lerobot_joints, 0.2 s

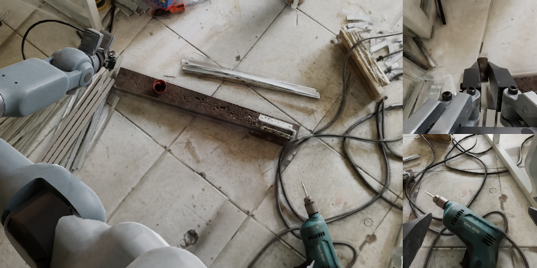R joints -113 71 28 122 13 -14 2, 301 -205 229, 80 14 -58, 16 -99 -3, 101. L joints 82 -26 -10 -73 -80 14 -11, 338 631 78, 45 24 -86, 34 -94 -8, 11. Camera 110 35 1441, 17 17 -97, 70 -71 0
{"right_j1.pos": -113.5, "right_j2.pos": 71.2, "right_j3.pos": 27.6, "right_j4.pos": 122.2, "right_j5.pos": 12.8, "right_j6.pos": -13.5, "right_j7.pos": 2.0, "right_grip.pos": 100, "left_j1.pos": 82.4, "left_j2.pos": -25.7, "left_j3.pos": -10.1, "left_j4.pos": -72.9, "left_j5.pos": -80.0, "left_j6.pos": 13.6, "left_j7.pos": -11.4, "left_grip.pos": 11}

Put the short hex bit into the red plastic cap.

{"right_j1.pos": -113.5, "right_j2.pos": 71.2, "right_j3.pos": 27.6, "right_j4.pos": 122.2, "right_j5.pos": 12.8, "right_j6.pos": -13.5, "right_j7.pos": 2.0, "right_grip.pos": 100, "left_j1.pos": 78.5, "left_j2.pos": -25.5, "left_j3.pos": -9.7, "left_j4.pos": -76.6, "left_j5.pos": -82.7, "left_j6.pos": 22.6, "left_j7.pos": -15.0, "left_grip.pos": 0}
